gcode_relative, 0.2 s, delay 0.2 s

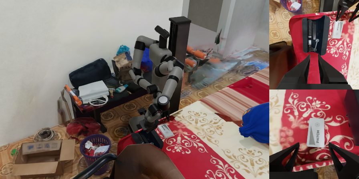R 142 380 251, -7 68 -73, 100 9 -1, 89. L 329 561 392, -11 -24 -96, -99 -10 14, 24. Camera 763 1490 1386, -29 -77 -56, -94 35 0

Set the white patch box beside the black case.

T1 G91 G1 X-0.1 Y-26.8 Z11.4 A0.0 B0.2 C0.0 S90.0
T2 G91 G1 X0.0 Y0.0 Z0.0 A0.0 B0.0 C0.0 S23.4
